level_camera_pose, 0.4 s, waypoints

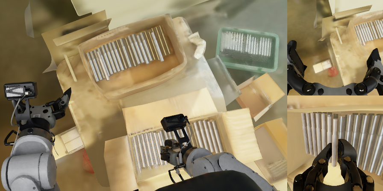R 63 1127 27, -48 84 24, 87 43 24, 11. L -258 925 169, -7 56 82, 99 -2 10, 121. Camera 1170, 0 99 17, 100 0 0
R516782257452584524587543524011 L436731292493556582599498510121

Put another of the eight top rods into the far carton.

R518762259453584526587542524000
